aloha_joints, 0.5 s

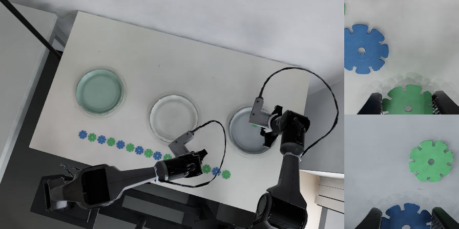R joints -6 121 -89 2 64 -92, 414 -321 56, 0 0 -100, 100 -6 0, 31. L joints -63 123 -96 3 63 -114, 213 -89 30, -2 -1 -100, 78 -62 0, 32. Camera 224 -37 986, 15 6 -99, 29 -96 -1
[-1.096, 2.145, -1.675, 0.050, 1.102, -1.996, 0.34, -0.103, 2.112, -1.561, 0.029, 1.123, -1.611, 0.34]

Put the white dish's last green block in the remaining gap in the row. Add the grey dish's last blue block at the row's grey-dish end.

[-1.103, 2.171, -1.647, 0.064, 1.056, -2.012, 0.27, -0.103, 2.112, -1.561, 0.029, 1.123, -1.611, 0.26]
